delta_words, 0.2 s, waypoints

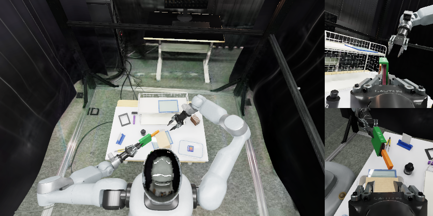R 68 1184 641, -64 73 -24, -35 0 94, 44. L -131 1224 533, 78 1 63, 61 -23 -76, 14. Camera 1406, 1 82 57, 100 -1 0

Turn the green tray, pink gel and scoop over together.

R tipaway 0 close 1 L right 7 up 4 away 6 tipnear 7 cw 2 tipright 6 close 14
